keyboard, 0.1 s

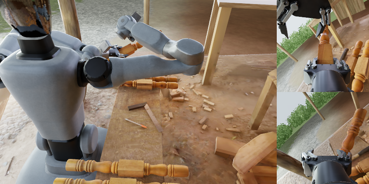R -82 420 1177, -11 45 89, 77 60 -21, 87. L -82 529 1164, 59 30 75, 51 58 -63, 52. Camera 781, 0 59 81, 100 0 0

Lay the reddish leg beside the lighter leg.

L> a5 r5 w10 i3 q2 l1 x41
